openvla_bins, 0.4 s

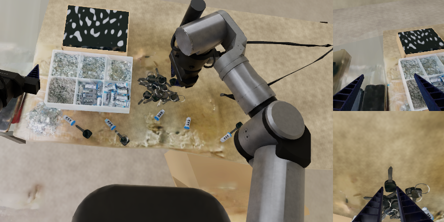R 28 -99 909, -16 25 96, 34 92 -18, 28. L -376 -121 712, 4 -66 75, 97 21 12, 103. Camera 857, 16 -25 -96

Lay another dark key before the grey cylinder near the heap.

128 129 130 127 128 128 43 128 128 128 128 128 128 255
